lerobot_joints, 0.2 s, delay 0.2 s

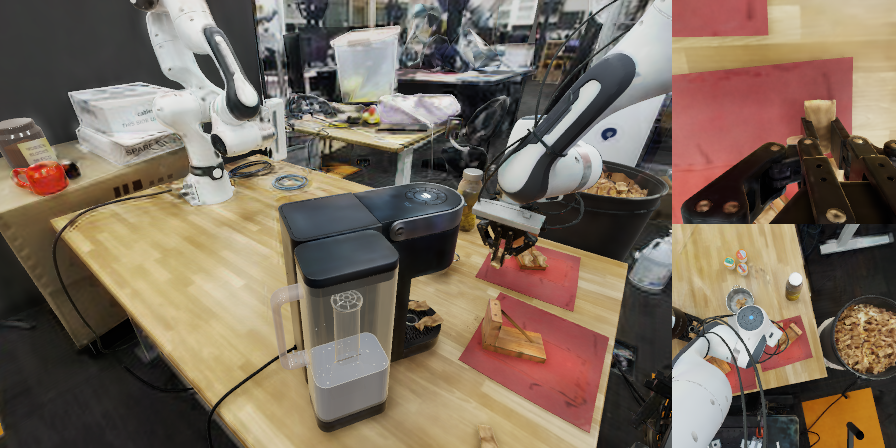R joints -5 35 -7 -121 11 156 58, 555 -128 44, 1 1 -100, 98 18 1, 16. Camera 264 598 542, 69 -52 -50, -61 -79 -2
{"j1.pos": -5.1, "j2.pos": 34.6, "j3.pos": -7.1, "j4.pos": -121.1, "j5.pos": 10.8, "j6.pos": 156.2, "j7.pos": 58.0, "grip.pos": 18}

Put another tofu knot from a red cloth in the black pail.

{"j1.pos": -11.6, "j2.pos": 23.3, "j3.pos": -10.8, "j4.pos": -121.0, "j5.pos": 9.3, "j6.pos": 147.1, "j7.pos": 46.3, "grip.pos": 0}
